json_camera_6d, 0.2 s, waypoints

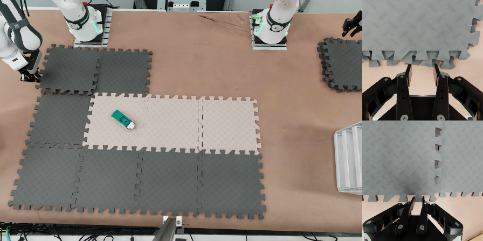R -744 -218 1126, -1 38 93, -4 92 -38, 26. L 896 -464 1164, 1 39 92, -100 -4 3, 42. Camera 1041, -1 -32 -95
{"right": {"position": [-0.744, -0.218, 1.126], "rotation": [0.999, 0.044, -0.011, -0.044, 0.925, -0.377], "gripper": 0.026}, "left": {"position": [0.896, -0.464, 1.164], "rotation": [-0.045, 0.920, -0.389, -0.999, -0.038, 0.026], "gripper": 0.042}}

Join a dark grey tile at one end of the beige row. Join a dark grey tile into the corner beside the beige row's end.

{"right": {"position": [-0.746, -0.213, 1.141], "rotation": [0.999, 0.031, -0.010, -0.032, 0.929, -0.370], "gripper": 0.000}, "left": {"position": [0.896, -0.464, 1.163], "rotation": [-0.058, 0.920, -0.387, -0.998, -0.050, 0.029], "gripper": 0.042}}
